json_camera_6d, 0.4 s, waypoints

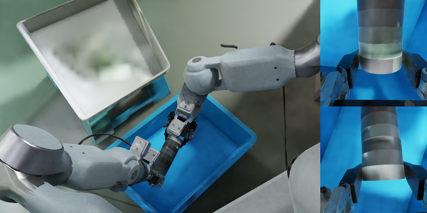R 44 116 1289, -23 68 70, -88 -45 15, 52. L -16 225 1259, 29 26 92, 86 36 -37, 52. Camera 1380, 0 -29 -96
{"right": {"position": [0.044, 0.116, 1.289], "rotation": [-0.414, 0.582, -0.700, -0.881, -0.451, 0.145], "gripper": 0.052}, "left": {"position": [-0.016, 0.225, 1.259], "rotation": [0.428, -0.896, 0.117, 0.855, 0.360, -0.373], "gripper": 0.052}}

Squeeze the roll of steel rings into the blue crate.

{"right": {"position": [0.037, 0.146, 1.338], "rotation": [-0.400, 0.566, -0.721, -0.885, -0.443, 0.143], "gripper": 0.012}, "left": {"position": [-0.010, 0.226, 1.317], "rotation": [0.426, -0.901, 0.084, 0.851, 0.368, -0.374], "gripper": 0.011}}
